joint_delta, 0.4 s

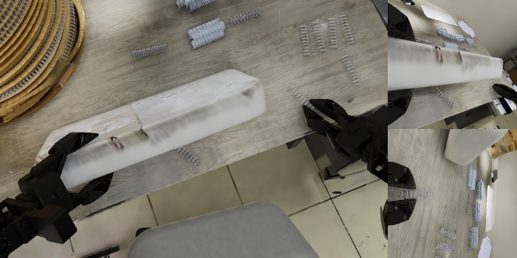R joints 19 -25 -15 -134 -12 44 41, 435 -227 27, 70 53 -47, 60 -80 0, 16. L joints 70 40 52 -163 6 14 -36, 302 209 149, 65 -54 -53, -74 -29 -61, 72. Camera 143 4 869, 27 4 -96, 1 -100 -4

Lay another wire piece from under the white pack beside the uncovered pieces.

R415576477553533565401485 L500500500500500500500473
